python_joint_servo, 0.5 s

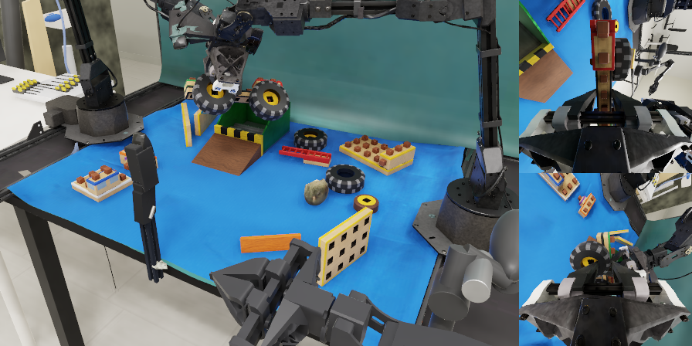R joints 15 15 -11 -32 58 -15, -39 66 248, 32 58 -75, 66 43 61, 25. L joints 21 -6 32 -58 44 -3, 24 60 190, -39 -66 -64, -32 -56 76, 31. Camera -777 -448 546, 75 42 -51, 49 -87 0
right.servo_j([0.255, 0.262, -0.198, -0.561, 1.019, -0.256])
right.gripper.move(0.025)
left.servo_j([0.362, -0.109, 0.557, -1.007, 0.775, -0.057])
left.gripper.move(0.031)

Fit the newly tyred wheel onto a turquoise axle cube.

right.servo_j([0.250, 0.269, -0.197, -0.562, 1.013, -0.255])
right.gripper.move(0.000)
left.gripper.move(0.000)
